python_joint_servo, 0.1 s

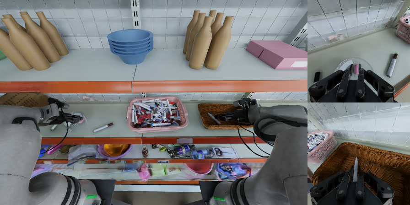R joints 65 -65 -127 -151 -63 171 -33, 421 -409 39, 52 48 -71, 47 -85 -24, 23. L joints -71 -45 132 -156 49 189 46, 400 488 45, 57 -27 -78, -42 -91 0, 24. Camera -28 0 622, 70 1 -71, 1 -100 -1
right.servo_j([1.130, -1.132, -2.208, -2.631, -1.103, 2.987, -0.581])
right.gripper.move(0.023)
left.servo_j([-1.239, -0.785, 2.297, -2.718, 0.847, 3.292, 0.797])
left.gripper.move(0.024)

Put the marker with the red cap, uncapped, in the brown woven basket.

right.servo_j([0.998, -1.154, -2.138, -2.689, -1.076, 2.943, -0.631])
left.servo_j([-1.043, -0.816, 2.157, -2.764, 0.874, 3.218, 0.809])
